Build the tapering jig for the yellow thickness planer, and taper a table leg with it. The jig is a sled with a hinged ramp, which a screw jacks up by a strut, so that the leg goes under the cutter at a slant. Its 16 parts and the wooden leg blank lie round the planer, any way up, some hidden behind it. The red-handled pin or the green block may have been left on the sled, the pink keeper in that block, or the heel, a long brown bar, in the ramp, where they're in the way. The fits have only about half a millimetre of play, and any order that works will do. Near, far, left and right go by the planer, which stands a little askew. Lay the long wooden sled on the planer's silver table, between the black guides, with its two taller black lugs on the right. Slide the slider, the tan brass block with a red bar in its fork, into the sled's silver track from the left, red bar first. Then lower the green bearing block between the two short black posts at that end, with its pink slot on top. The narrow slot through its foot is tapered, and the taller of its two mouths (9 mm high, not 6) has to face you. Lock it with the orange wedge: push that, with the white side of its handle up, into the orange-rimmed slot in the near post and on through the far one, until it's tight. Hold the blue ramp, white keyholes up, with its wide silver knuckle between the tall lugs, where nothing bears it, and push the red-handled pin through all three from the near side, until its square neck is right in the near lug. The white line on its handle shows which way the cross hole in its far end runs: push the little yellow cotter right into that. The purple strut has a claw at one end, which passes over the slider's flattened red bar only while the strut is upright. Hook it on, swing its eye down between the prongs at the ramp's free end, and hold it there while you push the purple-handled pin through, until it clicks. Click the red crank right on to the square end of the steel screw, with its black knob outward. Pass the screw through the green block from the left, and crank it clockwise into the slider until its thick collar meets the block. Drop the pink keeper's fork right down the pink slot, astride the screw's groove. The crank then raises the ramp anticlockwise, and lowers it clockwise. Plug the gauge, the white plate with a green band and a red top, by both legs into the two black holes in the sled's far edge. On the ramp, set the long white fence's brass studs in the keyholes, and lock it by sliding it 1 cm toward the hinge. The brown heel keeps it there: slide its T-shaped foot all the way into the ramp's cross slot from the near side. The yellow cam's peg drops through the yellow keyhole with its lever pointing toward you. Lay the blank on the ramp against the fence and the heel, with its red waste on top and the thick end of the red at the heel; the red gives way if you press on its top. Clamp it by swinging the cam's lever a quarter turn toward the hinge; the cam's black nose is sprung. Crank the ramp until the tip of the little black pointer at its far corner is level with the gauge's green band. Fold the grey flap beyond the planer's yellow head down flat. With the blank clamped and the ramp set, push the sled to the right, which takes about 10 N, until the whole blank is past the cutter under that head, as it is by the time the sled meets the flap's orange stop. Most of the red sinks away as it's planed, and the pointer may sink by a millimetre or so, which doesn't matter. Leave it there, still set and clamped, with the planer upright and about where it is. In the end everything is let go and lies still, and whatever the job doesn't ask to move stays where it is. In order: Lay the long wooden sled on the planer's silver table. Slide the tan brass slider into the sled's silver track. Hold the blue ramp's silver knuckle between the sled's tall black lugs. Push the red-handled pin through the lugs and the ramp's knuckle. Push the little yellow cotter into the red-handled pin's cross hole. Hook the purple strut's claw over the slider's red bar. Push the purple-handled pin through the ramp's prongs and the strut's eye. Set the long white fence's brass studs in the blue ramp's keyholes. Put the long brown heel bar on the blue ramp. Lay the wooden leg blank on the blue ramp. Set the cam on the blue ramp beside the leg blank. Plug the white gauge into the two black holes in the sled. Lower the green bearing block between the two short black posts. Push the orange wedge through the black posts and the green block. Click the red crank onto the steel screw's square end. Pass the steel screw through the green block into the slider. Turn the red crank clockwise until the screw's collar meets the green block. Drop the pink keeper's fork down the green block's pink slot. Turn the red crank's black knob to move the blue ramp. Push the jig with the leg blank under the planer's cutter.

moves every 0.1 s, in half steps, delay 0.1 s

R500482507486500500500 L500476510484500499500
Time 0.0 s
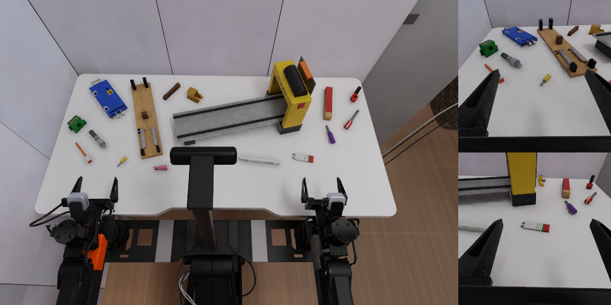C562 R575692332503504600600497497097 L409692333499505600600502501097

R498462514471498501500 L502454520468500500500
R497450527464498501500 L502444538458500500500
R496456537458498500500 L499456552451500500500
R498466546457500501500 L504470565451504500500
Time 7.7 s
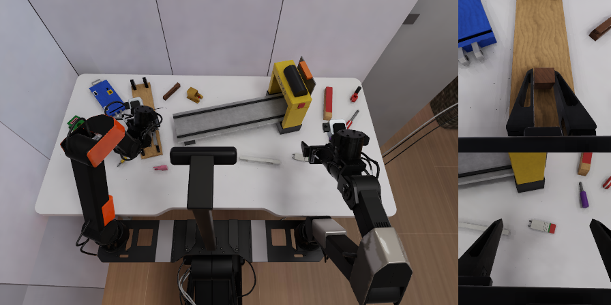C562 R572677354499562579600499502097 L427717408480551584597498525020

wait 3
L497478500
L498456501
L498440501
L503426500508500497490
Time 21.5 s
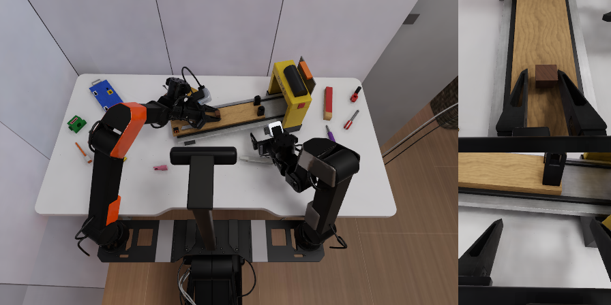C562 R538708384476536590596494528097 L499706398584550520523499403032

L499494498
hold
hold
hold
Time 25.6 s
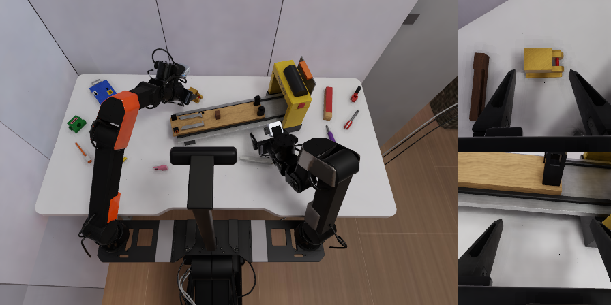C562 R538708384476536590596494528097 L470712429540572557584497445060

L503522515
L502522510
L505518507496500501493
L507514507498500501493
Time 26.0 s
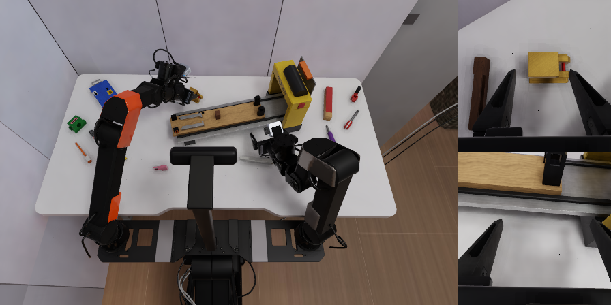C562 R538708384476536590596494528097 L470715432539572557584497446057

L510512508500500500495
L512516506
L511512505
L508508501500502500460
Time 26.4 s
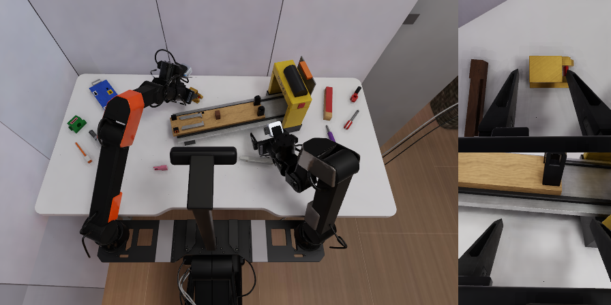C562 R538708384476536590596494528097 L470718433539573556584496446053

L509504499500502500460
L509500499500502500461
L506500498500502500466
L506498498502502499466
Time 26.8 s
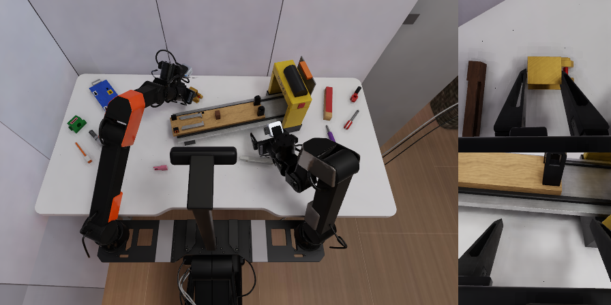C562 R538708384476536590596494528097 L471718434539573556584496446035

L506498498502502499466
L506498498
L504498499
L504498499
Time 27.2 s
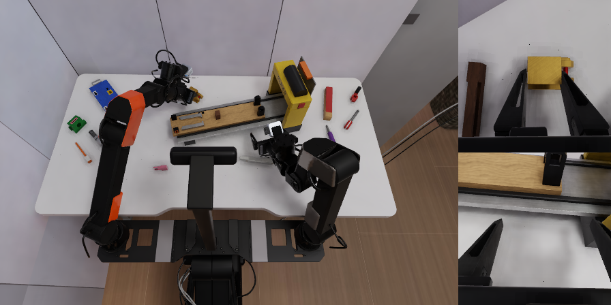C562 R538708384476536590596494528097 L471718434539573556584496446035

hold
hold
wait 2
R471492508507486500500 L500478500
R441484514513474501500 L500456500
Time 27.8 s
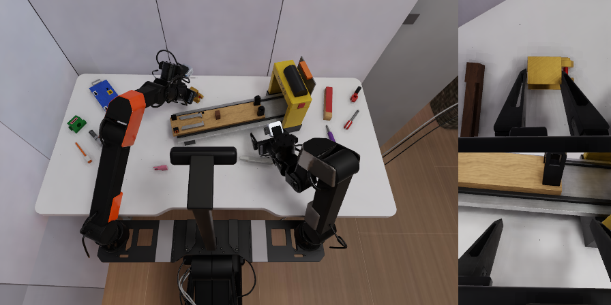C562 R536707384473534590595493531097 L471718433539573556584496446035

R455492512508482501500 L501458502
R456496511507482500500 L495446486504490495490
R446492511509476499500 L485436464503480493490
R451490510509480499500 L488432462505484494490
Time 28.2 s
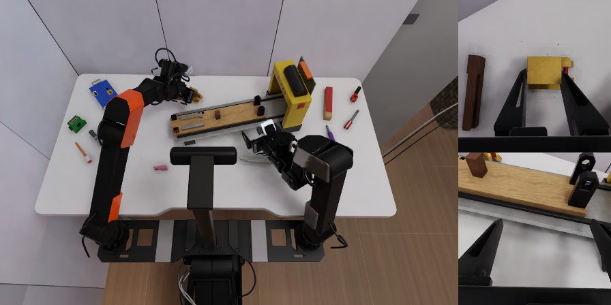C562 R526704386459528587589491545097 L469715428535576554588494452035

R454494510507482500500 L485422461508484494490
R450492508508478501500 L478422454507478493490
R446492511508478501500 L474424445505476494490
R467500506506488501500 L484436467508488494490
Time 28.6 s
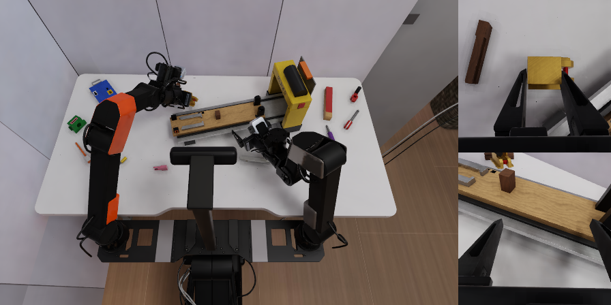C562 R517702388447523581582488557097 L465708419528577558594492465035

R466500507506486501500 L482438467509488496490
R456498506507480500500 L470446457508478497490
R448494509508478501500 L466444444506476498490
R467500506504488499500 L483448465507486495490
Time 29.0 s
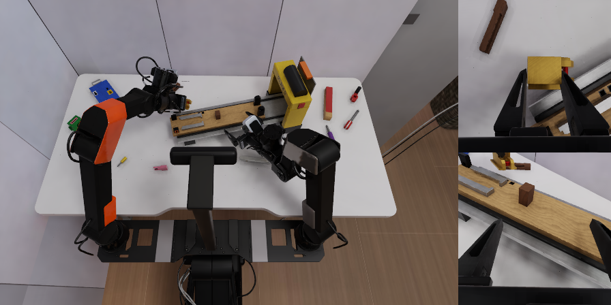C562 R509700389437518575574486566097 L460702410520576561597493477035

R466502507504486499500 L478450464509484496490
R454498508507478500500 L465458454509476499490
R452498509507478500500 L462460446504478499490
R453502513506478501500 L464458445507476500490
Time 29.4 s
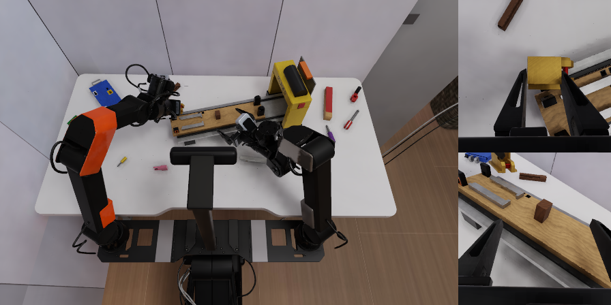C562 R502699390428515568566483573097 L455698402511576564599494491035

R450502513508476501500 L457462442508472501490
R461504515507480500500 L468474447506478501490
R464506515504480499500 L472480456507480500490
R466504514506478501500 L473486461507478500490
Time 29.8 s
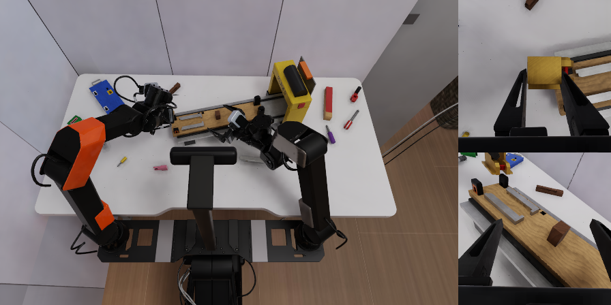C562 R492698391417511555552479583097 L448696392497574567600497509035

R470502516506482501500 L474494462506478501490
R482508513502490499500 L486490476506488501490
R493508507 L494500485503492500490
R500506503 L496506491504490499490
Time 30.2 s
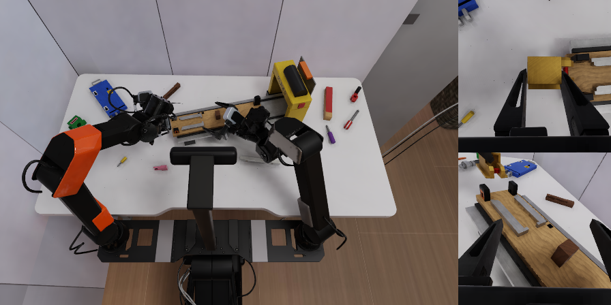C562 R488698393413509548545477586097 L444697386489574567598498519035

R501504502 L496510491504492502490
L499504496
L504504502
L505504507
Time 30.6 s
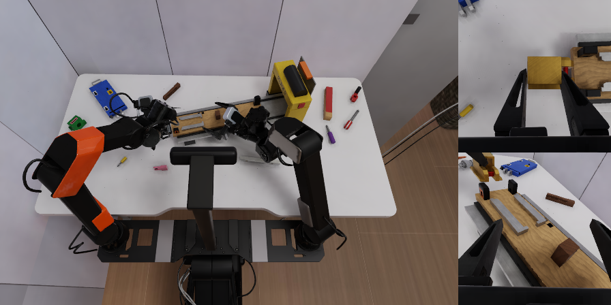C562 R489698393413509548545477586097 L444699384486573567598499522035

L505508507
L505508507
L506508505
L503504505
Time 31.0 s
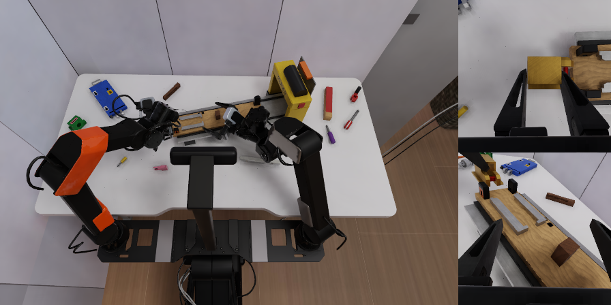C562 R489698393413510548545477586097 L445702385486573567598499522035

L501498504
L499494506
L499492506
L499492506
L499492506
L501494504
